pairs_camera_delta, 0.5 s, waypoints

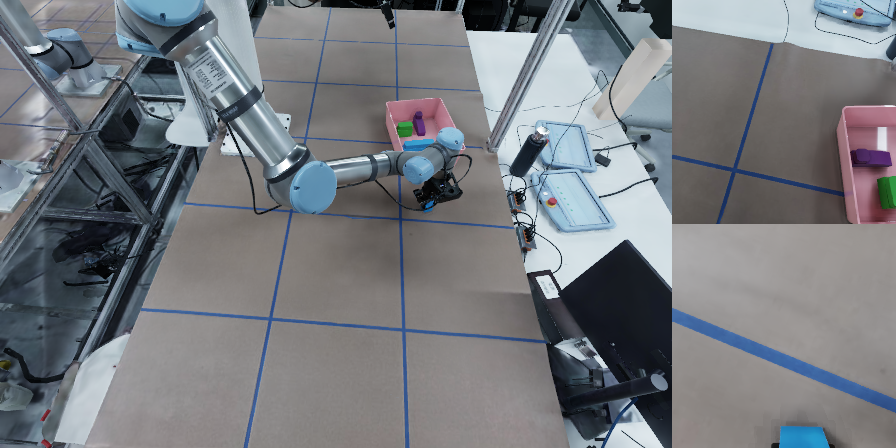R 331 -72 1248, 1 56 83, -96 24 -15, 32. L 206 -766 1313, 42 47 78, 12 82 -56, 87. Camera 1021, 0 -56 -83

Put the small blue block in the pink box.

R: position x=-3 y=-70 z=-15 rotation rx=+0.0 ry=+1.1 rz=+1.7 grip=-31 | L: position x=+0 y=+0 z=+0 rotation rx=+0.1 ry=+0.0 rz=+0.0 grip=-1
